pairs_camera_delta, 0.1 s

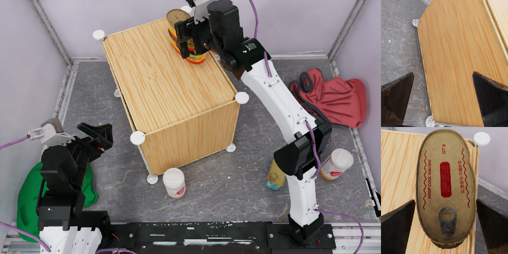R 3 -262 838, -51 -53 68, 84 -48 26, 84. L -266 17 818, -3 -75 66, 80 -42 -43, 84. Camera 961, -3 -50 -86

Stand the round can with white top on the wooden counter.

R: position x=+20 y=+10 z=-50 rotation rx=+2.2 ry=+0.3 rz=+0.8 grip=+1 | L: rotation rx=+0.1 ry=+0.0 rz=+0.0
